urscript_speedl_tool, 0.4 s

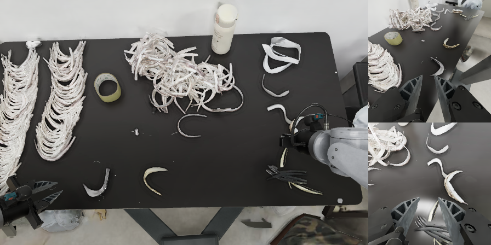R 308 839 243, -16 91 37, 99 15 7, 38. L -342 805 92, 52 73 45, 61 5 -79, 25. Camera 925, 0 94 33, 100 0 0

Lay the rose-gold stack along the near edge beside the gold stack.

speedl(in_tool([0.001, 0.037, 0.008, -0.03, 0.00, 0.31]), a=5) # right
rq_move(128) # right
speedl(in_tool([-0.041, -0.075, -0.067, -0.05, 0.05, -0.07]), a=5) # left
rq_move(174) # left
